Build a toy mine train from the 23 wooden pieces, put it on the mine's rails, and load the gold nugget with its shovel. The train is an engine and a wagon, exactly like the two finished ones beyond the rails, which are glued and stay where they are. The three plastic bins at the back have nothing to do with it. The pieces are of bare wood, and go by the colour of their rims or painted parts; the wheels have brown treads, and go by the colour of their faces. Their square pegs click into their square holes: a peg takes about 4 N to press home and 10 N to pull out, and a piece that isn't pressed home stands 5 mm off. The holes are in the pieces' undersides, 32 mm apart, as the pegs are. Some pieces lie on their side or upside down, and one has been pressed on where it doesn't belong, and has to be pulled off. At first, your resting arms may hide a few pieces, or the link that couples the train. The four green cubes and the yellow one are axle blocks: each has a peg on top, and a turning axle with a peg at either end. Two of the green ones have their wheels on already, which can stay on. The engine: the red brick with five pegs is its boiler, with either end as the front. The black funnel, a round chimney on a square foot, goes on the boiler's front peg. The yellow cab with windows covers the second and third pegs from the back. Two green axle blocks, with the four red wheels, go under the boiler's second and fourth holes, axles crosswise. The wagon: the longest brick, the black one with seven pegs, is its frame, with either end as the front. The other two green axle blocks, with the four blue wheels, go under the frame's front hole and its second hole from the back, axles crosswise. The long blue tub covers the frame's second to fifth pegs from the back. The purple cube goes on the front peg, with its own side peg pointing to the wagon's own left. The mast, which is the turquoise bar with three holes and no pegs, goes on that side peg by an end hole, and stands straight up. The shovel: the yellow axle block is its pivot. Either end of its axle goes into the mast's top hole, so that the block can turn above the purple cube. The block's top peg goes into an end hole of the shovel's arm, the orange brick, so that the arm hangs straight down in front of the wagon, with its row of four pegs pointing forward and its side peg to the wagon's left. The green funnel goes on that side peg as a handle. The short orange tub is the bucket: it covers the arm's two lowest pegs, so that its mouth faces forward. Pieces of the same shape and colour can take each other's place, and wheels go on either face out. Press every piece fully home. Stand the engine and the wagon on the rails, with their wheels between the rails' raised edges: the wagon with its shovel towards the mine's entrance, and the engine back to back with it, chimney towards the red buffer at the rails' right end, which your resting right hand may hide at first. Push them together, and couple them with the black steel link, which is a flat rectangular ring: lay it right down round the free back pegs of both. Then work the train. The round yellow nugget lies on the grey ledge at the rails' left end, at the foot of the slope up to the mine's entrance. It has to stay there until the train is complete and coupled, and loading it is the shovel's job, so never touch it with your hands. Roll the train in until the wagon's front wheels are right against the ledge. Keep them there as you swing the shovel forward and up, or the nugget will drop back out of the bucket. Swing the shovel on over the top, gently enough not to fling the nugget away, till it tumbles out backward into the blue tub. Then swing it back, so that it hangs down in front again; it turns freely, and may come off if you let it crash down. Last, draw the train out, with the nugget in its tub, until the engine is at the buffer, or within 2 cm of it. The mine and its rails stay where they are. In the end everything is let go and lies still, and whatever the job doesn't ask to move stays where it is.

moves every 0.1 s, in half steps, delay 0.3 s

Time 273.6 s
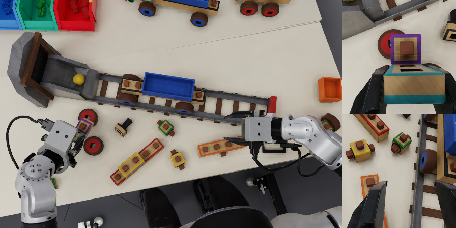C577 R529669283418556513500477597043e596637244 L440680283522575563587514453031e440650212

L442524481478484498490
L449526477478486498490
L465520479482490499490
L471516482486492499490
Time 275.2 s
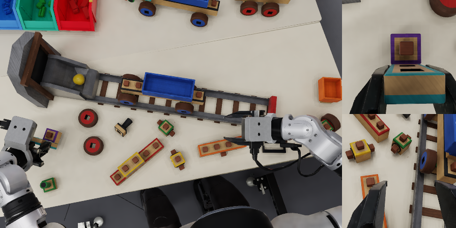C577 R529669283418556513500477597043e596637244 L418686279516586548596499471031e440647224

L497504493
L497502495
hold
hold
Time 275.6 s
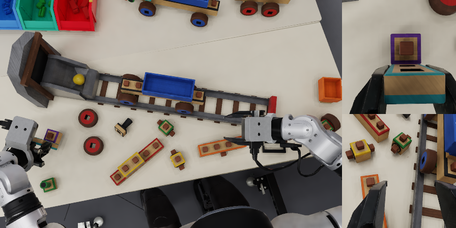C577 R529669283418556513500477597043e596637244 L419687279516587547596499471031e440647224

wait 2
L500506500
L500514500
L500518500
L503516505
L501512504
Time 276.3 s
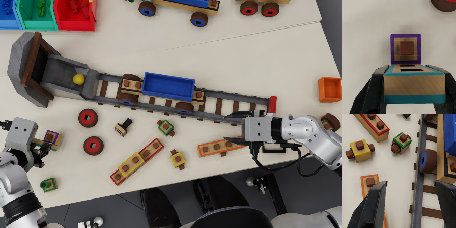C577 R529669283418556513500477597043e596637244 L418688278515588546596499471031e440647224

L503512505
L502516502
L504514503
L503506505
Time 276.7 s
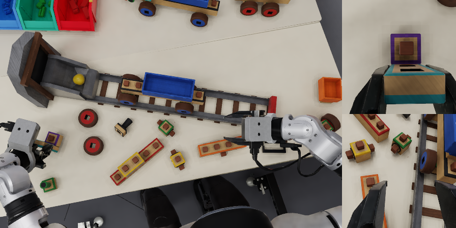C577 R529669283418556513500477597043e596637244 L418690278515588546596499471031e441648224

L503500505
L504500503
L504500503
L503500505
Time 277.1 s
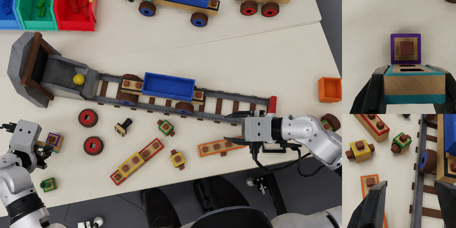C577 R529669283418556513500477597043e596637244 L418692278514588545596499471031e441649223

L504500503
hold
hold
hold
